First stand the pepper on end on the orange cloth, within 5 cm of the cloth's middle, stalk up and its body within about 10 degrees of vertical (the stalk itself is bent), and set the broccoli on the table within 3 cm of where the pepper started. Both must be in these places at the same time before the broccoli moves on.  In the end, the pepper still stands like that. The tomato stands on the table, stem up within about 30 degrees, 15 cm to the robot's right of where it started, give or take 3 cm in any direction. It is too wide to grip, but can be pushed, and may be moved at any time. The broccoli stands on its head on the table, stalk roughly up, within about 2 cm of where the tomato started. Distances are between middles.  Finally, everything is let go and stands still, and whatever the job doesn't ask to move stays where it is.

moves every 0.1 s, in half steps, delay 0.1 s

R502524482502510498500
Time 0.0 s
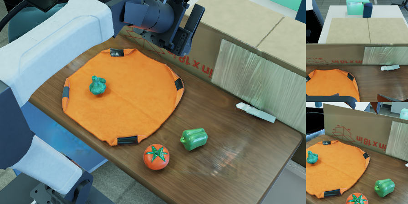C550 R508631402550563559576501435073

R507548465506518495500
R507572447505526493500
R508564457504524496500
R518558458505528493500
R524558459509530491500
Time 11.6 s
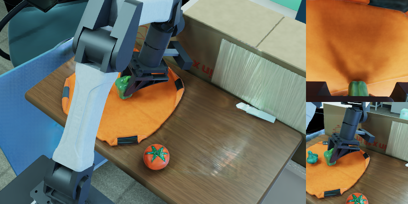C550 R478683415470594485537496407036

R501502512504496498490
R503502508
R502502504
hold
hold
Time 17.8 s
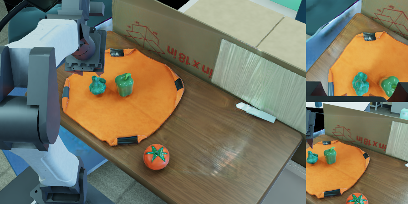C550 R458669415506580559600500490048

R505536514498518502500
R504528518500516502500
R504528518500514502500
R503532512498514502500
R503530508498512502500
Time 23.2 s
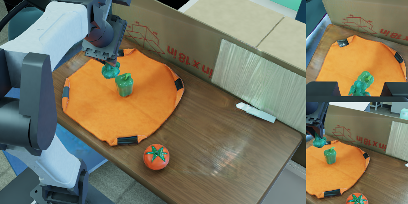C550 R472657412522580555592501461020

R554532455494520501490
R569532445496524500490
R552528457496518500490
R550526459498518500490
R550526459498518500490
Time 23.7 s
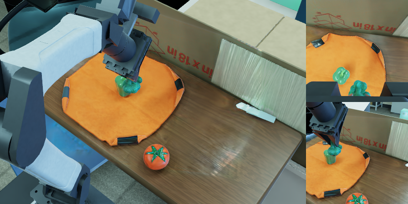C550 R485659403531581550585500447020

R563530450498522500490
R550528457496518500490
R550526461498516500490
R552526461498518500490
R565530449498522502490
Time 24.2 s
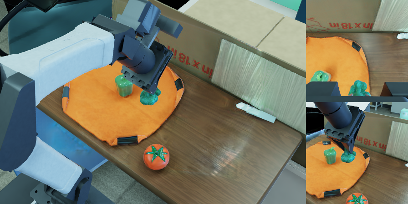C550 R496661395538581545576501435020

R548528459498518502490
R548532461498516502490
R550536461496516502490
R562540452496522502490
R548540461494518505490
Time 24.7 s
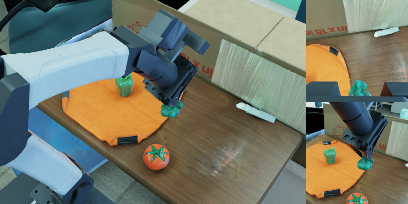C550 R509662386546580539564501423020

R539552470496516504490
R534558477496514504490
R532564475498514504490
R528560477498514504490
R524550482498512502490
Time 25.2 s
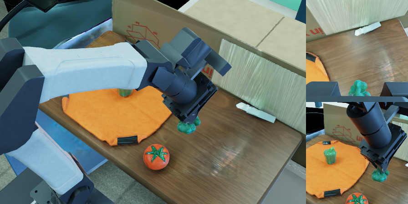C550 R518668379550581531553500415020

R517540490498508502490
R511540493
R503544494
R499548492
R497548490
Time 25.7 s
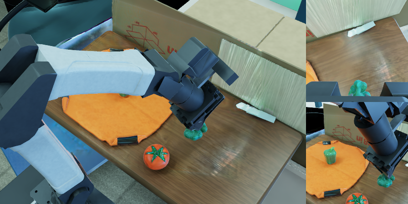C550 R522672378552580530550500413020

R499546492
R499544492
R497538494
R495534494
R493530495
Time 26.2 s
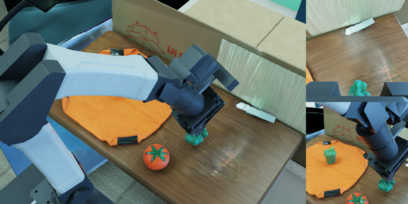C550 R523675377552580529549500413020

R493528493
R491530493496500504490
R489530491497500506490
R489526493497500506490
R494514497
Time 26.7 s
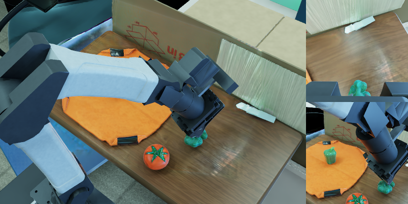C550 R522677377551581529549500413020

hold
hold
hold
hold
hold
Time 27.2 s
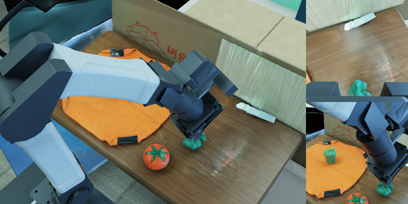C550 R522679377550582529549500413020

R500500500500500500540
R500500500500500500540
R491466495498492502540
R485434489494484505530
R466420477489474509510
R453412468489466509507
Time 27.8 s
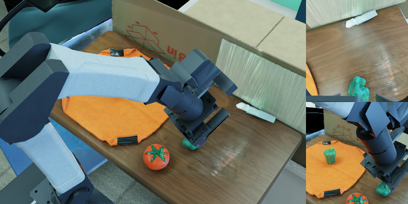C550 R521676376547583529553500415071

R427444453485460513500
R408480439480458520500
R421498451482468520500
R425506455484470520500
R430512459484472518500
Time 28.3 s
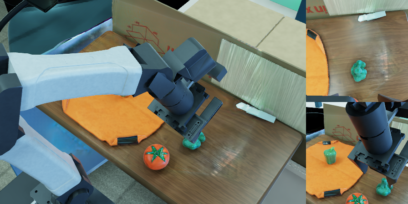C550 R512666369538587532569497427075

R431510456485472515500
R447506467489478513500
R455506472491480511500
R464510477491484509500
R464512477493484509500
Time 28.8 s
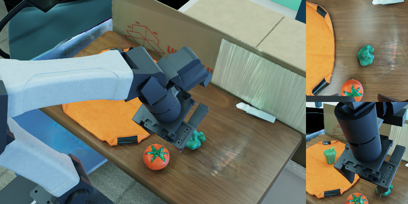C550 R504668364527591531578498438075

R468510479493486507500
R472508483495488507500
R474506484495490507500
R474506484495490507500
R474504484495490507500
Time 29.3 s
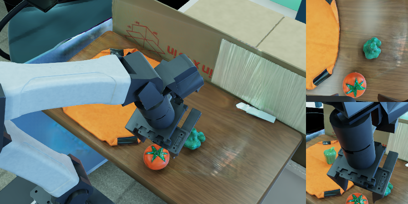C550 R500670361522593530583498444075

R479502488496492504500
R483498490
R487498493
R489496493
R489498493
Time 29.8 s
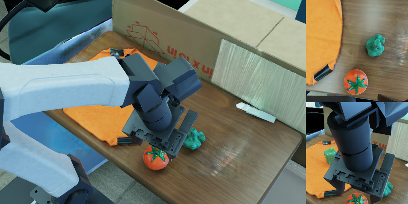C550 R499671360520593529585498447075

R487498493
R489498495
R492498497
R496500498
hold
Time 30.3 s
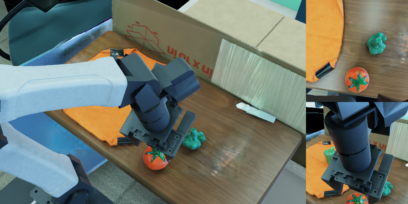C550 R498671359519594529585499447075

hold
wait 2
R505518508
R507536513
R512548519
R518546522
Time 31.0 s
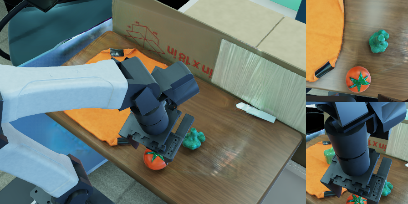C550 R497674359517594528585500447075

R522536524504502496500
R524520522503504494500
R522516520503504494500
R520516518503504494500
R516520517502504496500
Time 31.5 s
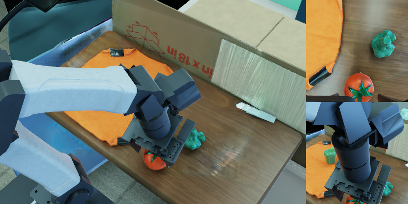C550 R498680361517594529585501448075

R513522515
R513522515
R515520513
R513516511
R513510511
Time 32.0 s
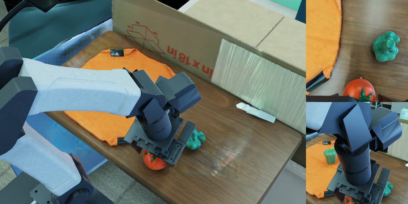C550 R498683363517594529585501447075

R513506509
R511504507
R509504505
R509504505
R508504503
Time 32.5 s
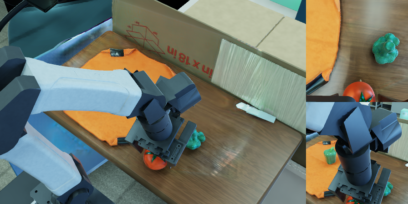C550 R499684363518594529585501447075

R506502501
hold
hold
hold
hold
